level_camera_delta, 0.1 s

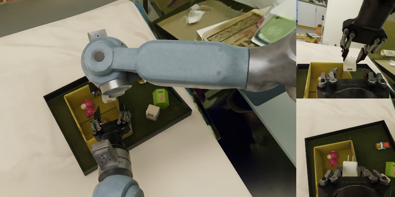R -115 708 482, -13 91 39, 95 0 32, 36. L -108 714 440, -16 29 94, 95 -22 23, 60. Camera 892, 0 84 54, 100 0 0

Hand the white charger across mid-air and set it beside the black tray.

R500500500500500500464 L501503507500500499499
